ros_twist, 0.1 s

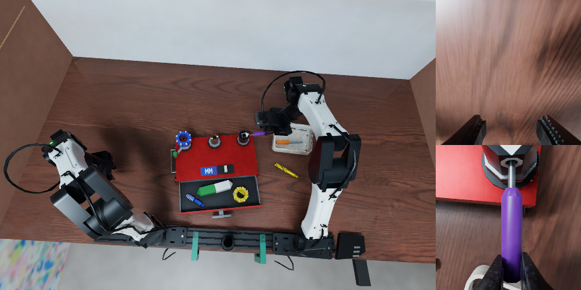R 397 -121 99, -11 42 -90, 97 24 0, 13. L 191 428 97, 4 -17 -98, 98 21 1, 32. Camera -15 52 931, 38 1 -92, 7 -100 1

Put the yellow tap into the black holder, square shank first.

right_twist: {linear: {x: 0.000, y: 0.000, z: 0.000}, angular: {x: 0.00, y: 0.00, z: 0.00}}
right_gripper: {position: 0.000}
left_twist: {linear: {x: 0.008, y: 0.067, z: -0.004}, angular: {x: 0.00, y: 0.02, z: 0.17}}
left_gripper: {position: 0.033}
